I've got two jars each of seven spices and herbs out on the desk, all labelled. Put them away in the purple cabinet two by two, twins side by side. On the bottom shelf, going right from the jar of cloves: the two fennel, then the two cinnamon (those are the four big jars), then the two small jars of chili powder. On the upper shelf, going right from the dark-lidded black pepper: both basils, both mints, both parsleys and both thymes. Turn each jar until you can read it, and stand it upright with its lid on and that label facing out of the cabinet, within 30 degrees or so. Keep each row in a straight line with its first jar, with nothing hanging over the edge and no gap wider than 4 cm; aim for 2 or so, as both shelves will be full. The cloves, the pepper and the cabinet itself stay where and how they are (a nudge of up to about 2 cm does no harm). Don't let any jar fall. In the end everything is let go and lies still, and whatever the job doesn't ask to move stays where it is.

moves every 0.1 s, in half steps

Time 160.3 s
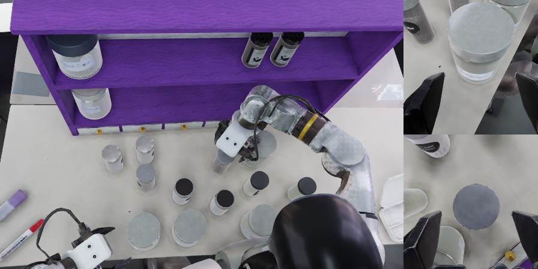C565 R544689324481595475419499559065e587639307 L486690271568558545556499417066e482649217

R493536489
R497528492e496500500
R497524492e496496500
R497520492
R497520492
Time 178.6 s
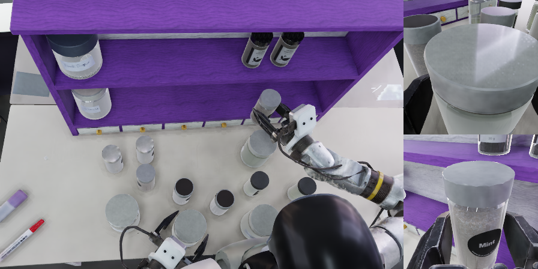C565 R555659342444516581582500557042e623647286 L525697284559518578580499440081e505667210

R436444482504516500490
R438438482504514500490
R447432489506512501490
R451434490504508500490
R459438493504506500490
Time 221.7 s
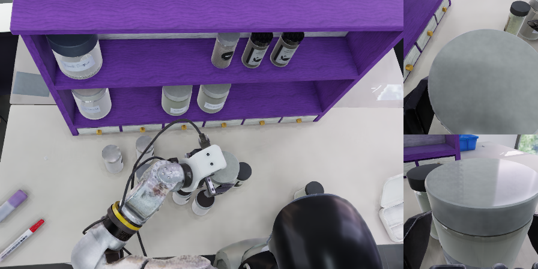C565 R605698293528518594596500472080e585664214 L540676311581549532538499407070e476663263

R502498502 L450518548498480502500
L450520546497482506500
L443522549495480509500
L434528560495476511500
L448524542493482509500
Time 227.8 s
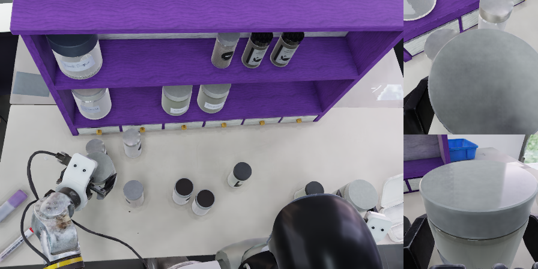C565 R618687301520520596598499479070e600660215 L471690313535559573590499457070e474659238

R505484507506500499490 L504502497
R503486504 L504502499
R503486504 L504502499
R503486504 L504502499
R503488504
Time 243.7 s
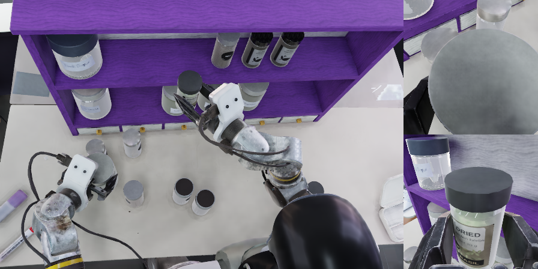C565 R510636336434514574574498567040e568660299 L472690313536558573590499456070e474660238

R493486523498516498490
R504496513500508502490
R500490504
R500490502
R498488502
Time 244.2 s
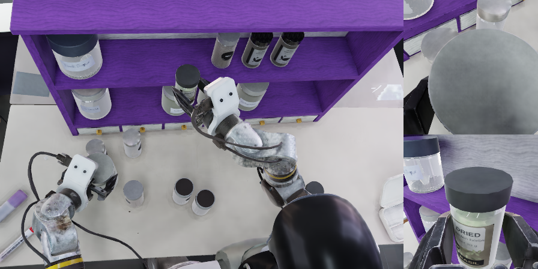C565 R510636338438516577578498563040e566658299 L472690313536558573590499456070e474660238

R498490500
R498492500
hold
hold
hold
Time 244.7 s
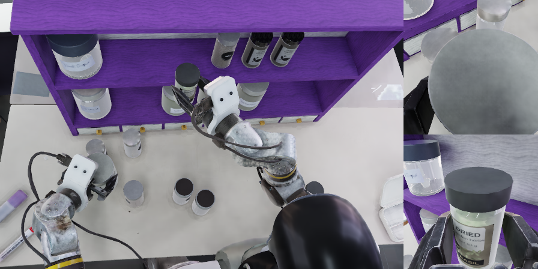C565 R510635338438515577578499563040e566658299 L472690313536558573590499456070e474660238

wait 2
L504504486500510502500
L507508475500518502500
L504516470500526502500
L500518472500528502500
L502522466498532502500
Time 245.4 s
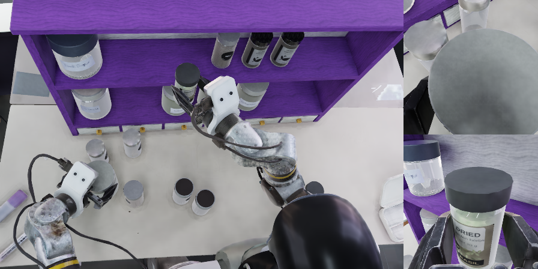C565 R510634338438515577578499563040e566658299 L473692308547558567582500443070e475660238

L507526459498536500500
L517518462498540502500
L523514465496544503500
L526508471493546505500
L521504478493546507500
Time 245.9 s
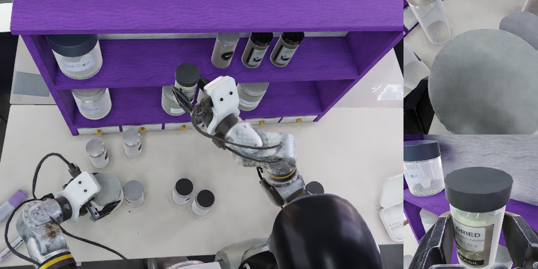C565 R510634338438515577578499563040e566658299 L477694302565559548560500420070e474660242

L524486469496544501500e487474521
L528470457499542496500e487464504
L522472469501528492500
L516488488501512492500
L504496499
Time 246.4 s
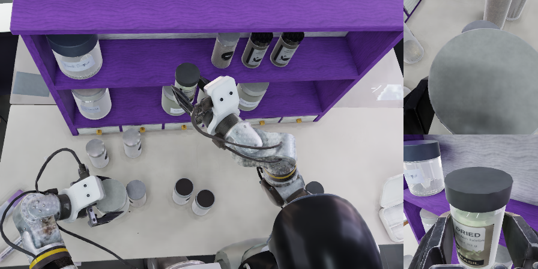C565 R510634338438515577578499563040e566658299 L481690296574558532540500408070e472657244

hold
hold
hold
L493510511503484492500
L485520522506470487500
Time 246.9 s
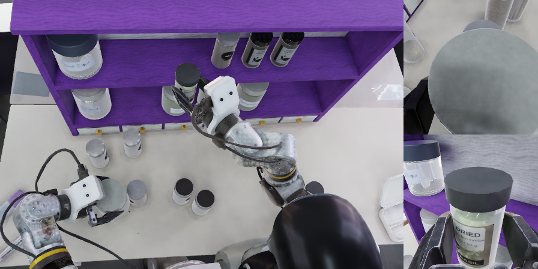C565 R510634338438515577578499563040e566658299 L481691297575556536544500410070e473658244

L478524531508460483500
L472522533510458483500
L467516534512458483500
L465510538514458484500e505514505
L463506536516458484500e505514505
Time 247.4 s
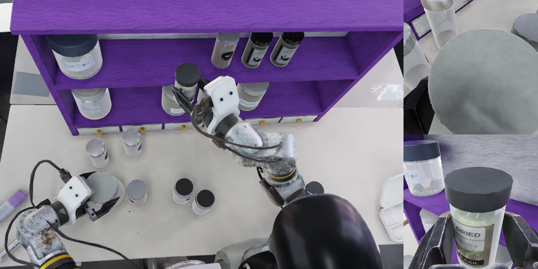C565 R510634338438515577578499563040e566658299 L475695304565543562569499428070e475663244

L468506530518460482500
L470506527520460482500
L471508525520460484500
L473510521516460488500
L476512517513464490500
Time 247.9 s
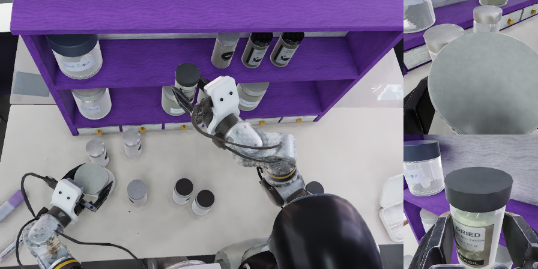C565 R510634338438515577578499563040e566658299 L469694311547524585587501451070e478668243

L485516510509474491500
L489516509505480493500
L489518507503482494500
L489516507502482496500
L489516507502482496500
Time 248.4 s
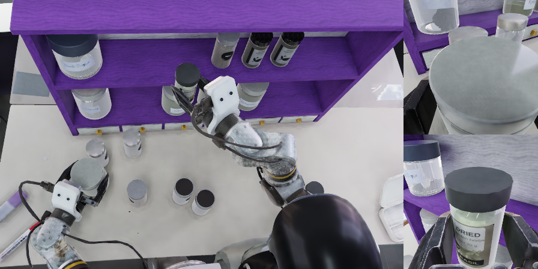C565 R510634338438515577578499563040e566658299 L465695315534515593594500466070e480671243

L489516505502484496500
L496514501500490498500
L500514498
L502514496
L507514495
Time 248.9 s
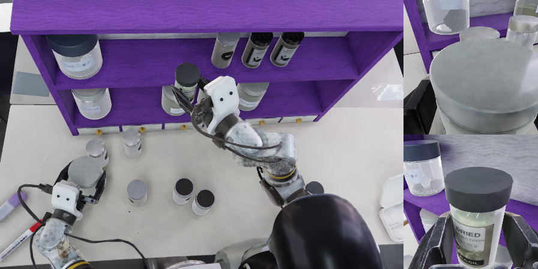C565 R510634338438515577578499563040e566658299 L464695316528513595596500471069e481672243

L507514495
L506514497
L506512497
L504512497
L504510497
L504510497
L502510496
L502508496
L502508498
L502508498
L502508498
L502508498
L502508498
L502508498
L502508498
L502508496
R491494507500502500490 L513506490492510499500
R482486512500506500490 L524504485488518500500
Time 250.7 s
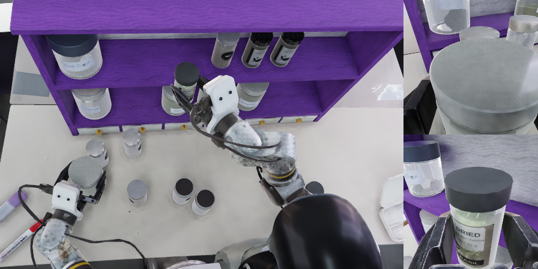C565 R509634339439514578578499562040e565657299 L464695315529514595596500470069e481672242

R473484523500512500490 L531500482486524502500
R468490528498514498490 L531496482487526504500
R467504550498514498490 L527494479487530506500
R465514566500512498490 L525492477485532508500
R479514552500508500490 L516492484491522507500
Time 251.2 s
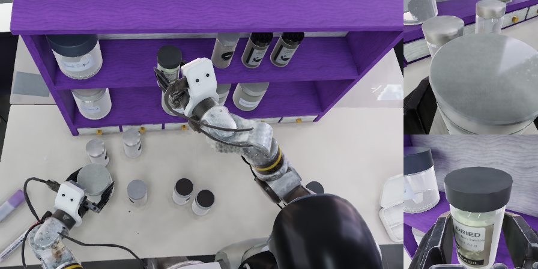C565 R502633347445516582583499556040e561650299 L470696310546527584588498452069e478668241

R485518557502508500490 L520490482491524509500
R482518560502506500490 L529490477489530511500
R486512549 L525490481491526509500
R494510533 L526484483493528511500
R496506520 L533484482490532513500
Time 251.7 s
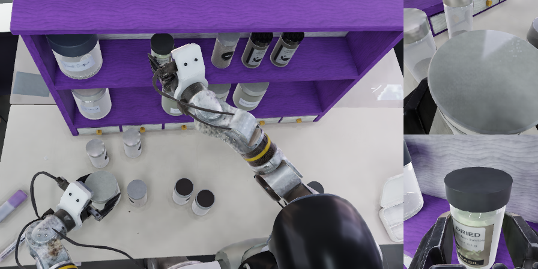C565 R499637356448517584585499553040e560647299 L476697305559539571577497437069e476663239

R494502517 L533478476488540517500
R494500515 L529472477490538517500
R497498510 L516470488496526514500
R497498508 L515468494501526510500
R497496506 L512466500505526511500
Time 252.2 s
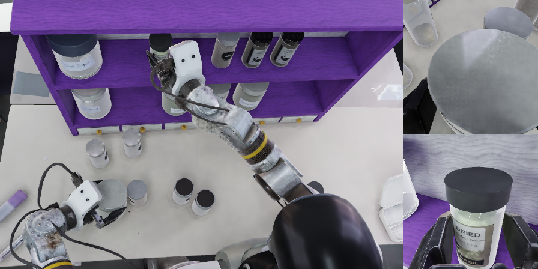C565 R498639359448517584585499552040e559645299 L481695298569552550561495421069e473658239

R497496506 L508468497505526511500
R498494504 L506472501507520509500
R496496503 L506472503507520507500
R497498506 L506470503507522507500e490472517
R497500508504502500490 L506470501507524509500e490468519
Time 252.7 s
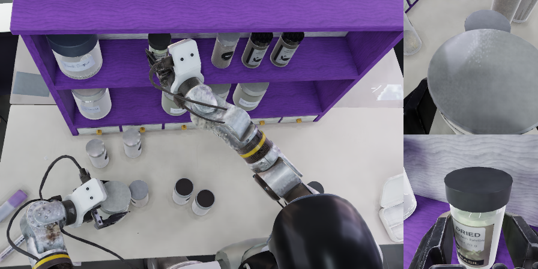C565 R497639360448516584585499552040e558645298 L483693296573558536547495412069e472655242

R497504508 L504472500505522507500
R499502506 L503474506508514503500
L499476510510506501500
L497480512510502501500
L496478514510502501500
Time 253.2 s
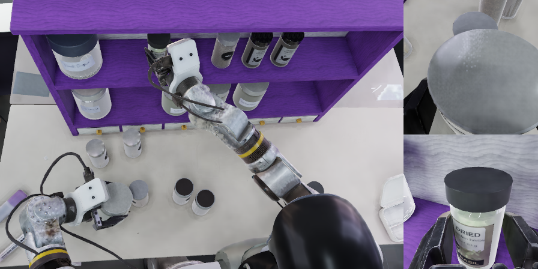C565 R497639361449514585586500552040e558644298 L484692294575559530541495409069e471652243

L496478516510500501500
L496478514510500501500
L499482512510500501500
L499488508508500501500
L500494504
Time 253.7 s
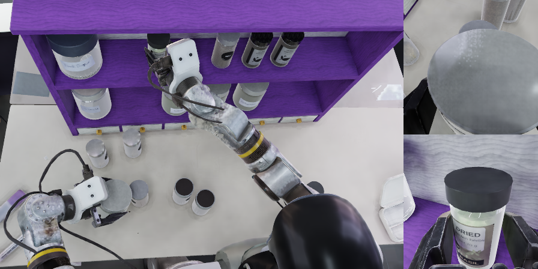C565 R497639361449514585585499552040e558644298 L483690296575558532540499408069e471652243

L500496502
hold
hold
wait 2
R500502498498500500525 L498504504500496498500
R500502498498500500525 L493506507501492494500
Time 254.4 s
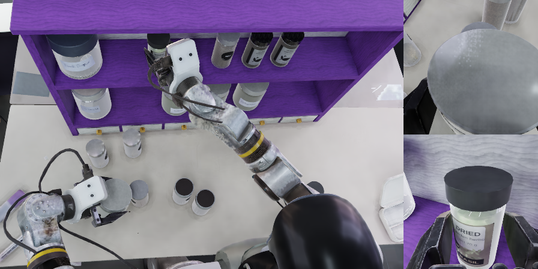C565 R497640361449515584585498552051e558644298 L483690296575558533541500409069e471652243

R500500498500500500521 L491508511503488492500
R498492498 L491510509501486492500
R500494496 L491510509501486492500e500500500
R503496494 L491508509503486492500
R505498491 L491510509503486492500
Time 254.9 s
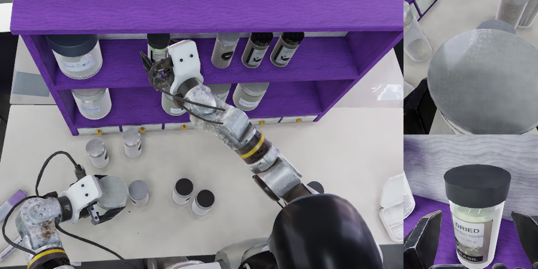C565 R497640360449515585585498552064e559645298 L481691299574553542550499413069e471653244

R505498489 L491508511503486494500
R506498487 L490510513501486494500
R508498485500498500500 L490508515503484494500
R510498481502496502500 L490510515503484492500
R511496477 L488508513503484492500
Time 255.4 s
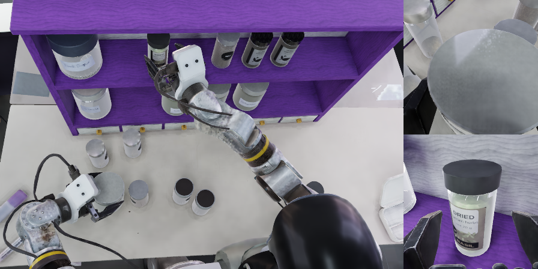C565 R500640358448514584585499552064e561650299 L479692302571549551559500419069e472655244

R512494471504494502500 L486510512503484494500
R512494469504494500500 L488512513503484494500
R517494462508492503500 L488512513503486494500
R520496454509490505500 L488512513503486494500
R532500441513486510500 L487514510503486494500
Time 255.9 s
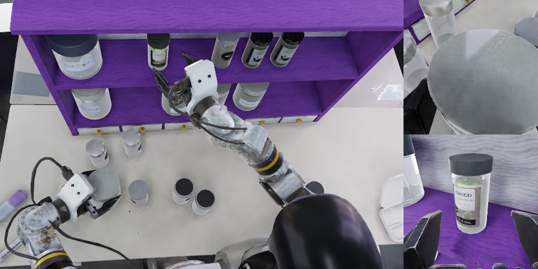C565 R505640351444509582583499556064e566658299 L476694305566545560567500426069e473658244

R533496428517480512500 L489518509503486494500
R541502429519480512500 L489516507503486494500
R549506434517482512500 L493514507502488496500e502506502
R543508445515486512500 L495510505502490496500
R544508453513490512500 L496512503502492496500
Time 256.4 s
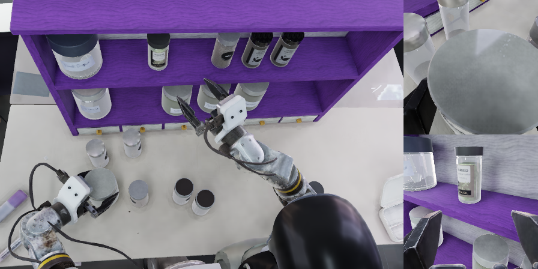C565 R516644339436497577577498564064e580671294 L474696306562541567574499433069e474660245

R553518462513494512500 L493508505504492497500
R563524466513496512500 L495512505502492496500
R545512475509498509500 L498510504
R543506475509500511500 L498508504502496496500
R553516476507504509500 L498510504502494496500
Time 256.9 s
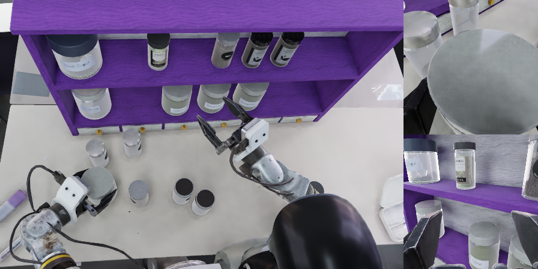C565 R527650333435489576576499565064e593679285 L473697308559538571577500436069e474662245

R569530476507506507500 L498512504502492496500
R547512482507504507500 L498512502500494498500
R547510482507506507500 L496514501500494498500
R557518481505510507500 L496516501500492496500
R571528479505512505500 L496516503500492496500
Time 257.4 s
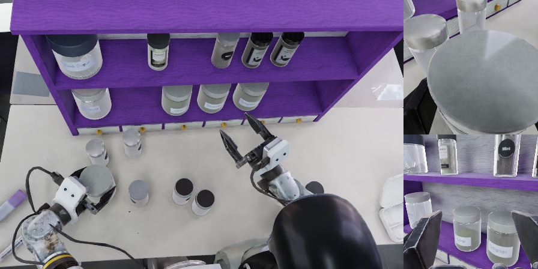C565 R540657329440486579580499560064e605682272 L472697309556533576580501440069e475663246

R550510484505508505500 L498516500498494498500
R552506484506512503500 L498518500496494498500
R563516482502516502500 L498518500499492496500
R577528479500520500500 L498518502499490496500
R554510485502514502500 L500518500497492496500
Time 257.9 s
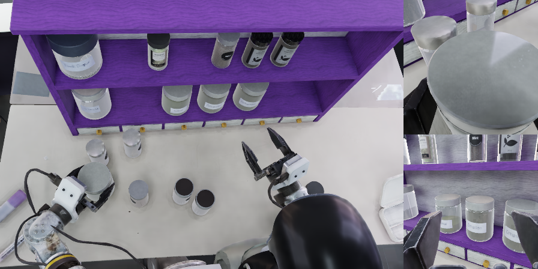C565 R554663325449486585586499552064e613680258 L470696311553530580583501444069e476665246

R553508482502516500500 L500520498497494496500
R561518477498522498500 L500520498497494496500
R576528473494526497500 L498522500499492496500
R555514481498518498500 L500520498496494498500
R553514478496520498500 L500520498497492496500
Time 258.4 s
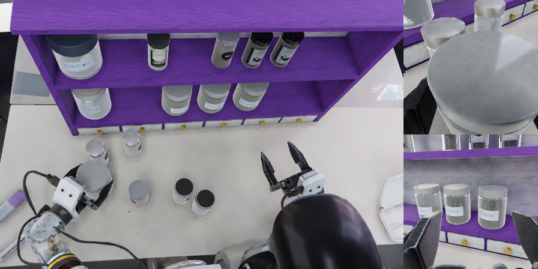C565 R565668320460490591592499540064e617675245 L469696312549527583586501448070e476666246

R558522471492526497500 L500520498497492496500
R563528466488528497500 L500522498497492496500
R559528461488528497500e509458445 L502522498497492496500
R560528457486530496500e505454444 L502522498497490496500
R549528460488526497500 L502522496497490496500
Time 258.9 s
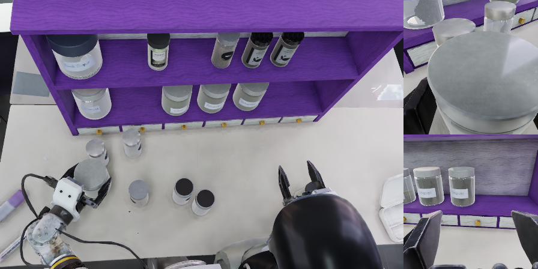C565 R578674313480500598598499520064e618667234 L468696313544523587589502455070e477667246

R546530455486528498500 L502522496497490496500
R545536449486530500500 L502520498497490496500
R540540451484526498500 L504520499497492496500
R536544452488524499500 L502520498497492496500
R536552450488522499500 L502518498499492494500
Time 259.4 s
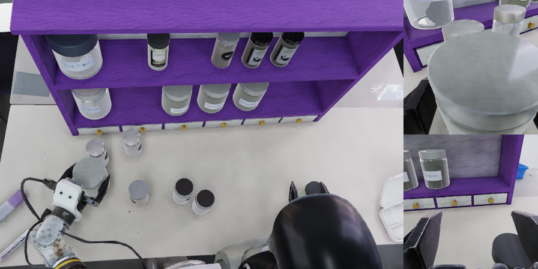C565 R587681304500508600600499500064e615662225 L467696314538520590592501461070e477667244

R530550453488518500500 L502516496499492496500
R521542462490512501500 L498514498499492496500
R516536470492510501500 L496512498501490494500
R516540470492508499500 L496512498501492494500
R516542472492506499500 L498510498500494496500
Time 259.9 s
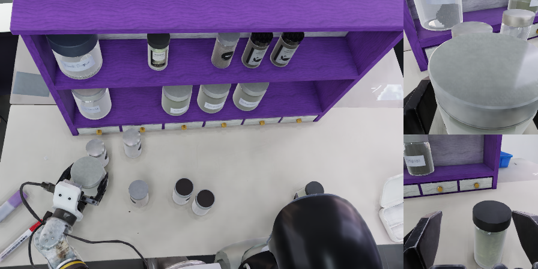C565 R592689299508511599600499492064e612661222 L465696315532516593595500468070e478669243

R513540473494504499500 L498510498498496498500
R511534475494504501500 L500510498498496498500
R509530477494504501500 L502508498
R507526479494504501500 L504508499500498498500
R507524479494504499500 L506508499
